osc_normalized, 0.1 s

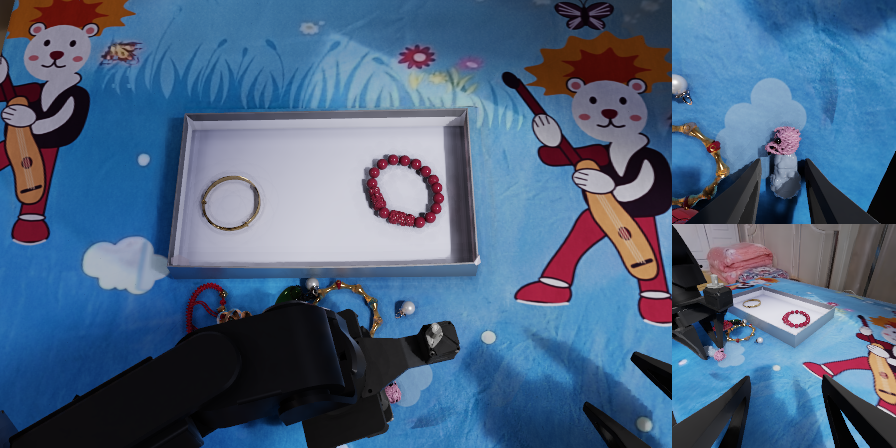R 428 -245 97, 69 70 -18, 71 -70 0, 55. L 432 -40 14, 7 -25 -96, -95 -30 1, 34. Camera 292 -60 681, 42 7 -90, 6 -100 -5

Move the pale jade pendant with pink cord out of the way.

[0.000, 0.000, 0.000, 0.000, 0.000, 0.000, -0.13, -0.001, -0.001, -0.003, 0.000, 0.000, 0.000, 0.31]
